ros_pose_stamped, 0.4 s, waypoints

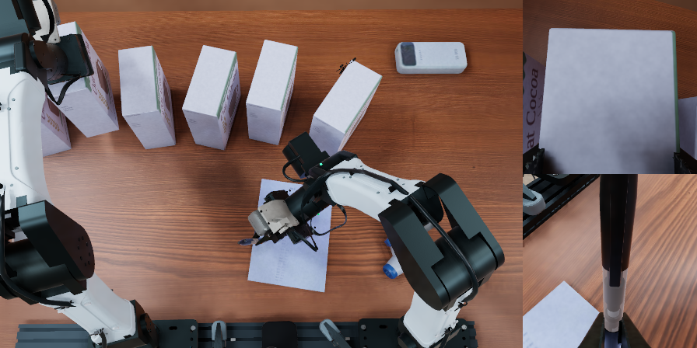R 182 33 61, -44 71 -55, 85 53 1, 10. L 469 371 228, 53 13 -84, 26 -97 1, 61. Camera 33 26 911, 31 0 -95, -1 -100 -1
right_pose: {position: {x: 0.1821, y: 0.0335, z: 0.0608}, orientation: {x: -0.425, y: -0.771, z: -0.234, w: 0.413}}
right_gripper: {position: 0.0101}
left_pose: {position: {x: 0.4688, y: 0.3713, z: 0.2282}, orientation: {x: -0.950, y: -0.125, z: -0.283, w: 0.032}}
left_gripper: {position: 0.0615}

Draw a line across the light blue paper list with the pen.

right_pose: {position: {x: 0.1640, y: 0.0086, z: 0.0391}, orientation: {x: -0.431, y: -0.749, z: -0.259, w: 0.432}}
right_gripper: {position: 0.0000}
left_pose: {position: {x: 0.4689, y: 0.3713, z: 0.2282}, orientation: {x: -0.951, y: -0.124, z: -0.283, w: 0.031}}
left_gripper: {position: 0.0202}
